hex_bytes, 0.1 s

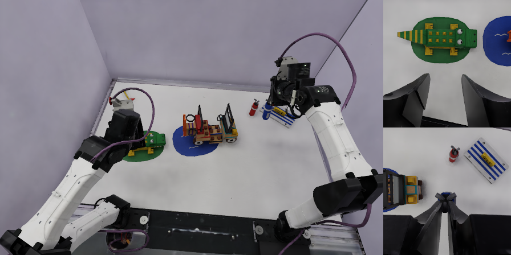R 321 575 527, -1 65 76, 100 -6 5, 7. L -194 644 385, -9 65 75, 99 -4 15, 50. Camera 882, 2 83 56, 100 -3 0

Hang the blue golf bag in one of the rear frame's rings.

86377283080081F7FFFFF800800800800800800739
